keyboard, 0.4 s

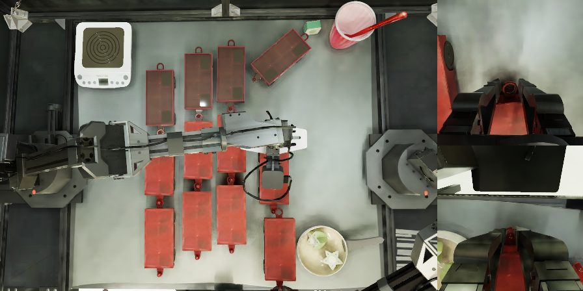R 128 782 -298, 1 100 0, -100 1 -2, 8. L 121 813 73, 14 99 -1, 99 -14 2, 21. Camera 850, -3 100 7, 100 3 0

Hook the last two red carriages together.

R> f1 x8 L> f1 x21
